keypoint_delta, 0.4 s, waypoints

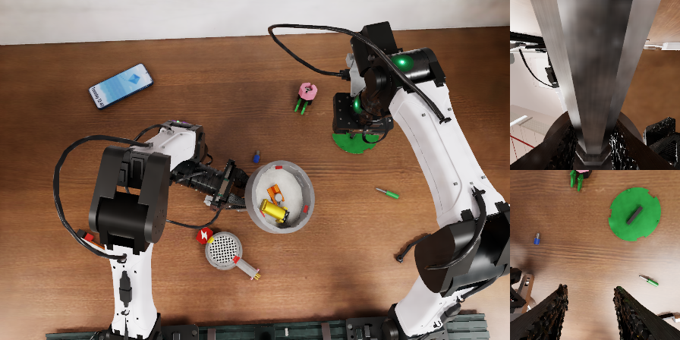R 171 708 358, -13 98 16, 99 12 3, 40. L 0 803 237, 93 16 -33, 34 0 94, 30. Camera 906, -1 94 35, 100 1 0

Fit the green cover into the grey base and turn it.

R545597592537510496513498435 L500500500495500487505500514
